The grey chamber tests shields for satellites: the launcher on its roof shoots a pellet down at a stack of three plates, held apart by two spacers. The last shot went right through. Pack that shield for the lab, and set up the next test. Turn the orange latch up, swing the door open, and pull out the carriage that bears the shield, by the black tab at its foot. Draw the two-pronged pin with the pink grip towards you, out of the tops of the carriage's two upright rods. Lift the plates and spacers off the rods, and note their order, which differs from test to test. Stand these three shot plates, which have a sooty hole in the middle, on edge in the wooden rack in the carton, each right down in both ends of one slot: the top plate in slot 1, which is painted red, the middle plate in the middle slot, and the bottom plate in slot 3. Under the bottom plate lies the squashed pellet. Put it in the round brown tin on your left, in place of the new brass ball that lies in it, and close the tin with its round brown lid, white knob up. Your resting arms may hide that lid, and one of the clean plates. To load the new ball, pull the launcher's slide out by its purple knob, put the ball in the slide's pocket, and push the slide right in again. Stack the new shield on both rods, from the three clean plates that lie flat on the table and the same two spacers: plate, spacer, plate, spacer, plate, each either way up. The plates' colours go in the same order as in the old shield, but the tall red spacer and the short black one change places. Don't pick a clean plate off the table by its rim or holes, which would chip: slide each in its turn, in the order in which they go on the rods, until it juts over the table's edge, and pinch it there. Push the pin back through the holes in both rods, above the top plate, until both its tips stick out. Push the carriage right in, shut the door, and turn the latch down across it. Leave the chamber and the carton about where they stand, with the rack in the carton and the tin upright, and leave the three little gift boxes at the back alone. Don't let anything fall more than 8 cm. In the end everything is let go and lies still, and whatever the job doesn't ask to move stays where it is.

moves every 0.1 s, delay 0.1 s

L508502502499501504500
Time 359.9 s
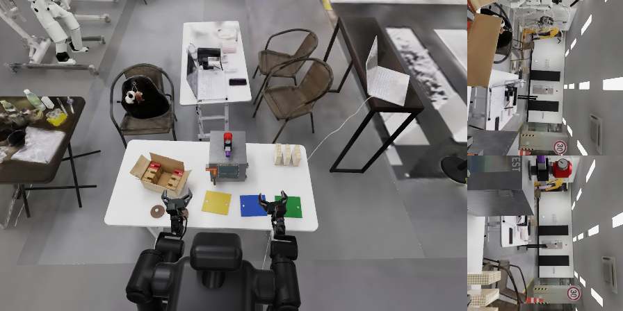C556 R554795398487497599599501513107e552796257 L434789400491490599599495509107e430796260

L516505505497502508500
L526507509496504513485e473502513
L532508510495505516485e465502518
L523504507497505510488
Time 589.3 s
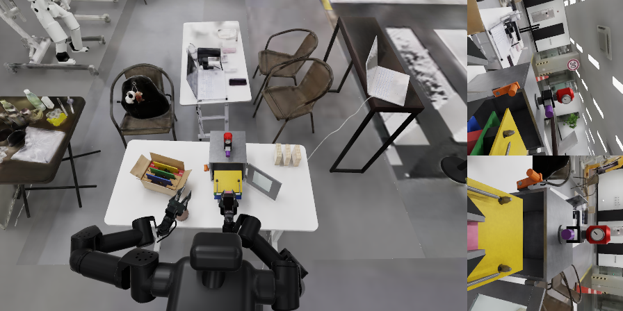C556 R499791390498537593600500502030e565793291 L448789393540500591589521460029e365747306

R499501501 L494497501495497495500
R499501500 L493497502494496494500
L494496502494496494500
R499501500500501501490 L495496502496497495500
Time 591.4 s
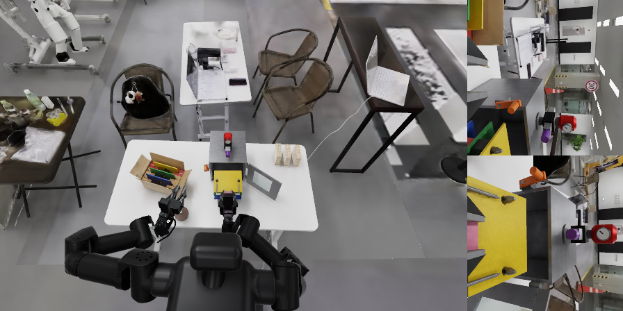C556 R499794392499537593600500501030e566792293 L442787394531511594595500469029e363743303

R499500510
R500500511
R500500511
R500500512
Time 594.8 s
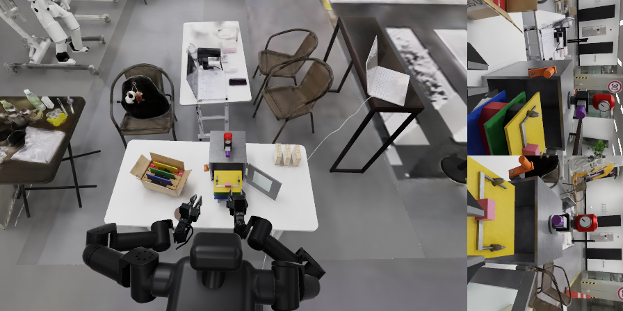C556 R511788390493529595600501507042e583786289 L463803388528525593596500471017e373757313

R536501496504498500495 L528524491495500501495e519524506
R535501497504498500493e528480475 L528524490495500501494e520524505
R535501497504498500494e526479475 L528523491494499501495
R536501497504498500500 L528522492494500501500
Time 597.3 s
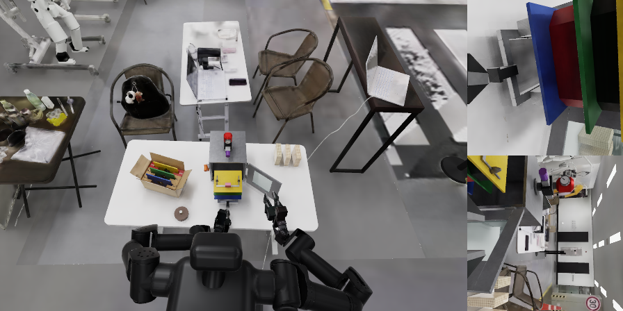C556 R550787386483511598598500517031e611757268 L499834381524549584596500472000e405782322

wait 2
R507503501500495500500 L502504506
R514506503499491500500 L504508513
R525512506498487498491 L503507514
R529514507498484497491 L501503514
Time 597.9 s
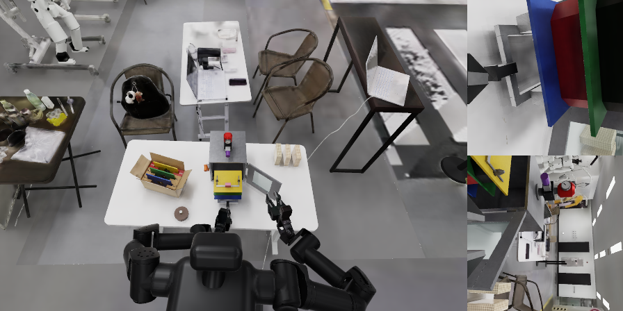C556 R553788387472511595596501528030e613753268 L500836384524550583596501472000e407782322

R535516509498484497485 L500501516
R534515510498483498489 L499499521
R533513513499483497488 L498497530
R531510516500484498492 L498497535
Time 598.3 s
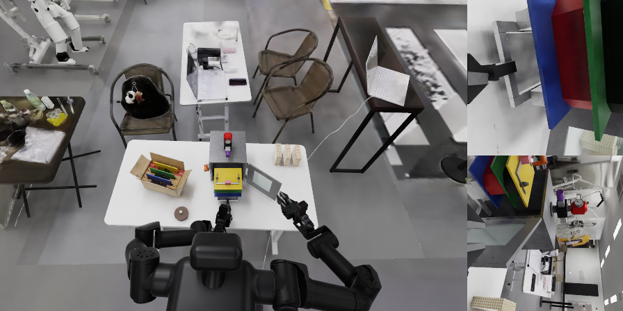C556 R565795389447515583584500554014e615749271 L500838390524550583596500472000e409782324

R527510519499486498493 L497496539
R523509521499486498500 L497496540
R519507521499487499495 L497496540e511498508
R518506521499489500500 L497496540e513498507
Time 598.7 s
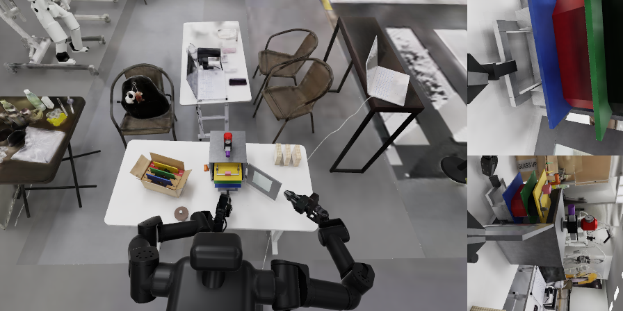C556 R575800394429519568569500573001e611757278 L501838405524550583596500472000e413780329

R514504518500490499500 L497496539
R511503516500492499500 L497496537
R506501511500495500500 L497496525
R503500508 L497496521
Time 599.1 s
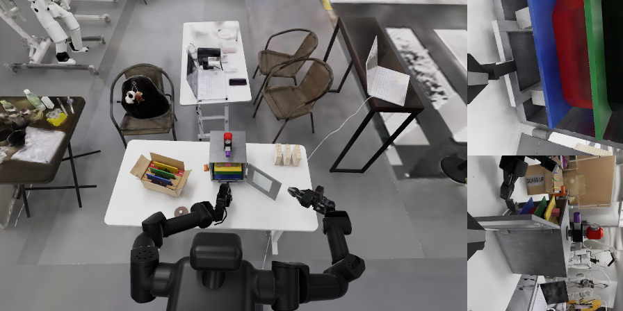C556 R580802400420520556558500582000e606764290 L500838418524550583596500472000e418779332

R501501504500498500500 L498498521
R500501503500497500500 L498497521
R499501503 L498497517
R499500503500498500500 L498497514
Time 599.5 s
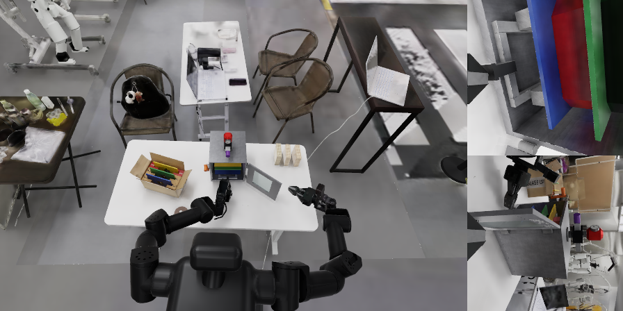C556 R581802401418520554555500583000e604765294 L500838425524550583596500472000e422777334

R499501502 L498497512
R500500503 L498497511
R500501501499499499500 L498497511
R499501501 L498497509
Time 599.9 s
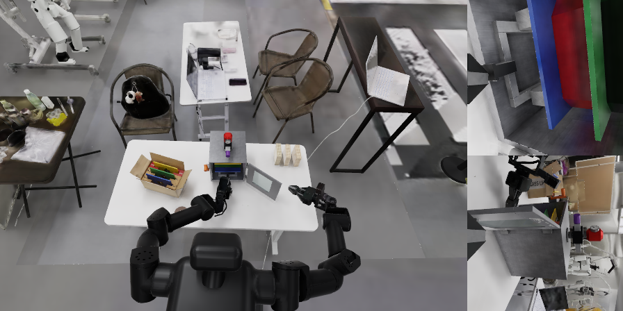C556 R581802402417520553554500584000e603765296 L500838429524550583596500472000e424777335

R499501502500498500500 L498497509
R500502501 L498497509
L499497507
L499497504
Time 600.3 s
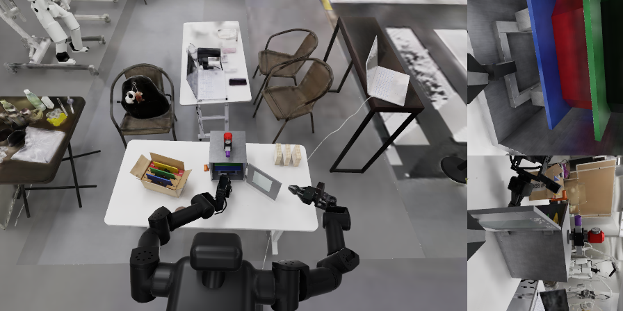C556 R581803402417521551552500585000e602765297 L500838431524550583596500472000e425776336

L498496504
L498496504
L498496504
L498496504
L498496504
L498496504
L498496504
L498496504
L498496504
L498496504
L498496504
R489500506 L496491494
R477500512 L493485485
R469499516 L491484475
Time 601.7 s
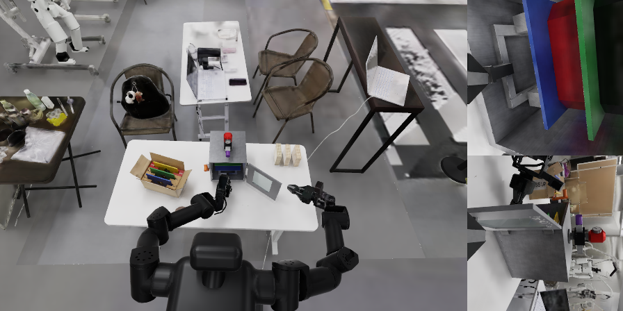C556 R578803404417521551552500585000e602766298 L499835430523549584596501473000e423776336

R468499516 L490484470501501499500
R479498510 L494490480
R486499498 L489490483503501499514
R487500492500501500500 L481484482505501499508
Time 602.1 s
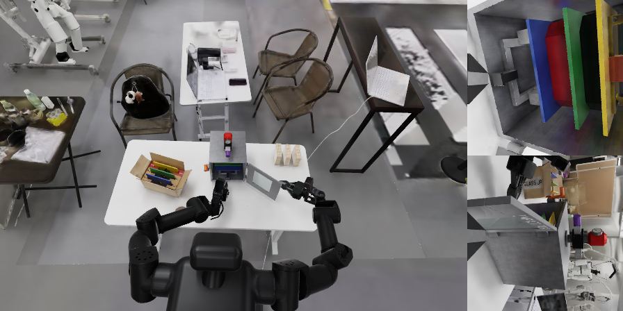C556 R568803409416520551552500585000e599767300 L495828422524547585596500473001e412775333

R485502488499502500500 L476484479505501499505
R492502491 L487491486
R492501487 L486491487502501499505
R490500484500502500500 L479484485504501499506
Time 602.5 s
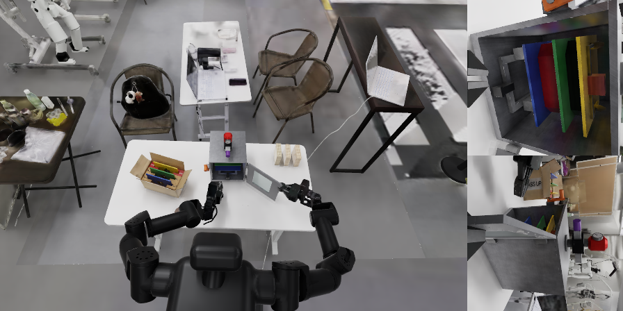C556 R563803406417521553554500584000e602767295 L488822417526541588596500472007e401774329

R490502484 L478487487504500499500e476497484
R485502481499503500500 L480487486503500499507e478497483
R481500478499505500500 L477484484504501499506
R483502479 L480487488504500499500
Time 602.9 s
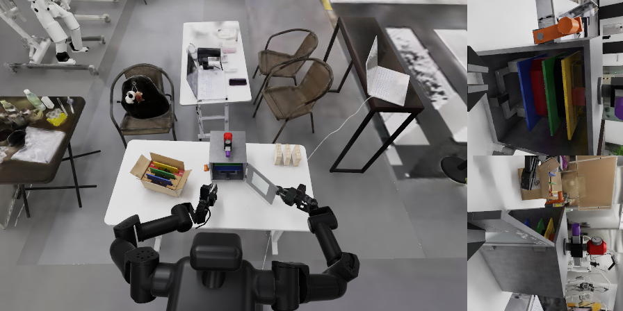C556 R557802400420520557558500581000e605765288 L479814412527535590596500471015e392771324

R480503480499502500500 L483489488502500499506
R474501481500505500500 L482486487503501499506
R473502479499503500500e503500482 L481487489504501499500
R471502481499503500500e500502485 L482489489503501499506
